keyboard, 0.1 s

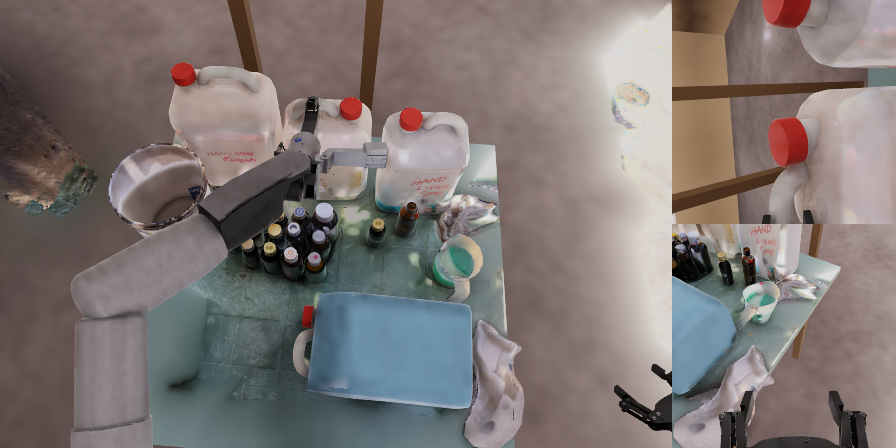R 509 817 75, -34 58 74, 90 -2 43, 70. L -44 790 612, 8 44 89, -6 90 -44, 31. Camera 1109, 0 91 41, 100 0 0

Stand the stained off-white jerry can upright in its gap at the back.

L> a3 r3 s11 i1 e3 l1 z17
